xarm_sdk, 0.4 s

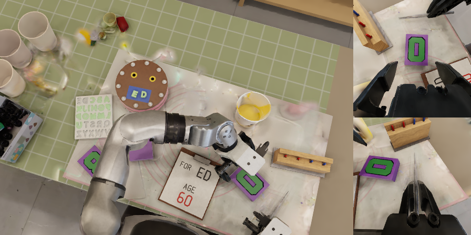R 127 -213 33, 70 -25 -67, -34 -94 0, 8. L 225 -108 50, -27 -50 -82, -88 47 1, 79. Camera 78 9 924, 24 8 -97, 31 -95 0
right.set_servo_cartesian([126.8, -212.6, 32.8, -179.8, -47.6, -19.8])
right.set_gripper_position(84)
left.set_servo_cartesian([224.6, -107.9, 50.3, 179.2, -34.4, -117.4])
left.set_gripper_position(828)

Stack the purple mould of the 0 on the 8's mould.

right.set_servo_cartesian([128.4, -213.1, 34.7, -179.1, -48.1, -20.2])
right.set_gripper_position(0)
left.set_servo_cartesian([221.3, -112.1, 42.8, 179.4, -35.3, -118.3])
left.set_gripper_position(834)
